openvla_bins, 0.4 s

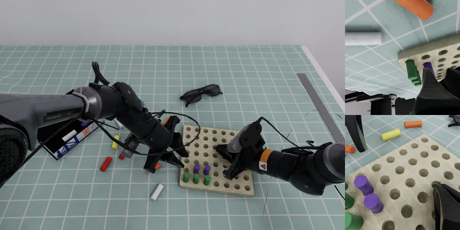R 131 93 608, -62 -10 78, 69 -55 47, 0. L 19 107 553, 59 62 51, 40 -78 48, 21. Camera 554, 2 -63 -78

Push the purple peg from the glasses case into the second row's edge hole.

128 128 128 128 128 128 0 93 113 134 170 143 161 66
